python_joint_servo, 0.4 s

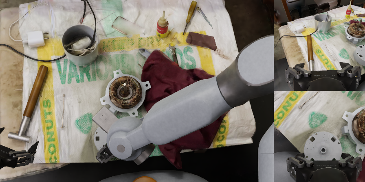R joints -147 -82 83 111 146 -15 48, 339 70 14, 17 14 -97, 65 -76 0, 102. L joints -42 27 97 -131 -62 33 11, 364 311 127, 62 -33 -71, -47 -88 0, 101. Camera 102 32 1175, 32 -4 -95, -12 -99 0
right.servo_j([-2.563, -1.434, 1.457, 1.935, 2.549, -0.263, 0.837])
right.gripper.move(0.102)
left.servo_j([-0.732, 0.464, 1.693, -2.285, -1.081, 0.573, 0.189])
left.gripper.move(0.101)

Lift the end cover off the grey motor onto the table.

right.servo_j([-2.538, -1.375, 1.509, 2.015, 2.577, -0.280, 0.899])
left.servo_j([-0.688, 0.449, 1.663, -2.285, -1.102, 0.549, 0.174])
left.gripper.move(0.102)
